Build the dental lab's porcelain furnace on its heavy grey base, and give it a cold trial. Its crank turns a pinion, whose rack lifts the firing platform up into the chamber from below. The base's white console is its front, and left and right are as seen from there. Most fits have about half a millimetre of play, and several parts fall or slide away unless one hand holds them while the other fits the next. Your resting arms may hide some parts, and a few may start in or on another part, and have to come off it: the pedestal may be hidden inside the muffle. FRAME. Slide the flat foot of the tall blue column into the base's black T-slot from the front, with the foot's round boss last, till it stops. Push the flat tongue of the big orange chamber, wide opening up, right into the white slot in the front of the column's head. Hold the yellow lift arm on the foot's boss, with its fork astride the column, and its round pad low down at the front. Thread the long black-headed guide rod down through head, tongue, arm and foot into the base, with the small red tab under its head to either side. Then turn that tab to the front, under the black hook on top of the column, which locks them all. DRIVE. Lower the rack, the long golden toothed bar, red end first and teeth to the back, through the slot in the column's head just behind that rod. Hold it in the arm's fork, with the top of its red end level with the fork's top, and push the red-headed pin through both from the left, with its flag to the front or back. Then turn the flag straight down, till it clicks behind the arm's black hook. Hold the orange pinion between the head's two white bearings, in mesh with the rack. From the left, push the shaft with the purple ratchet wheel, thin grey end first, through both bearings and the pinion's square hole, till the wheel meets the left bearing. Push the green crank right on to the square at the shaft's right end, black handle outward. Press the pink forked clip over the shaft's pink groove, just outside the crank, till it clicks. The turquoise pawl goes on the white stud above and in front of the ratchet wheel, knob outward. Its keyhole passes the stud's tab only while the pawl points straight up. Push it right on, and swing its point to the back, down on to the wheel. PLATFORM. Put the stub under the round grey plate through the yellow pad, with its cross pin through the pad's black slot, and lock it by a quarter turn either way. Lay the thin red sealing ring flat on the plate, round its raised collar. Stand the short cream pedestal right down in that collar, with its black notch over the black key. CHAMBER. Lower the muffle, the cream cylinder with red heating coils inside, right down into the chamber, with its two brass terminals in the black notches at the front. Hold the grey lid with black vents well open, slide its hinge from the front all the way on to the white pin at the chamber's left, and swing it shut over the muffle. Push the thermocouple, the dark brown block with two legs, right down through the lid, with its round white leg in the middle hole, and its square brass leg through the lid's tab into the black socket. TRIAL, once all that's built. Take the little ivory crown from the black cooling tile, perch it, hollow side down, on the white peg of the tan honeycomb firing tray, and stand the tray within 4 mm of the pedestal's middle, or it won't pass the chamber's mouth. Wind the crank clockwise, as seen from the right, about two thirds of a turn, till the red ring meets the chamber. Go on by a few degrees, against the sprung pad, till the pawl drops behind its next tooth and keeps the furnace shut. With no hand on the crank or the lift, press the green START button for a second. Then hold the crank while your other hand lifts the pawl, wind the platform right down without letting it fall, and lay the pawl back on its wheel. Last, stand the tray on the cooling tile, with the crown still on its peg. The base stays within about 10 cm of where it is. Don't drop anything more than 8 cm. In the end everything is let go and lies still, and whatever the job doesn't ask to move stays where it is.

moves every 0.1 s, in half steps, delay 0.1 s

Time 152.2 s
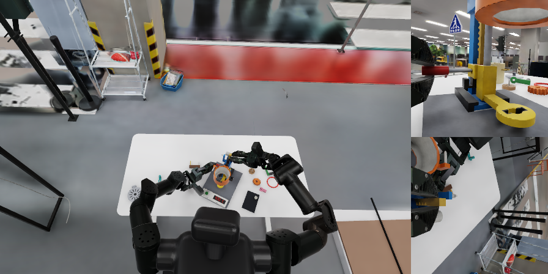C556 R542785411423549541547500588012e626755307 L525831422582511557495599489015e437764335

L523500483
L527500482
L518500490
L516500491
L515500491
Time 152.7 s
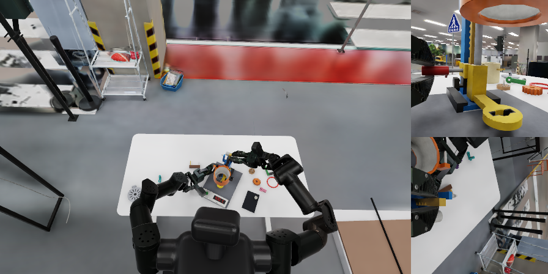C556 R542785411423549541547500588012e626755307 L529831419582511556495599489015e437764335

L513500491
L515500491
L515500491
L516500491
L518500490
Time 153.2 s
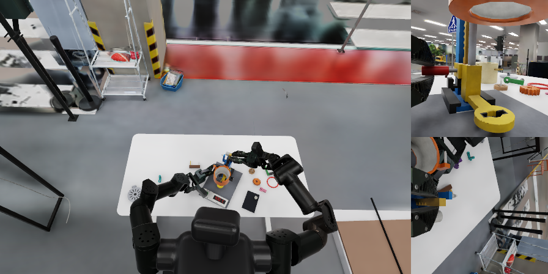C556 R542785411423549541547500588012e626755307 L531831418582511556495599489015e437764335

L516498491
L518498488
L500500500500500500490
hold
hold
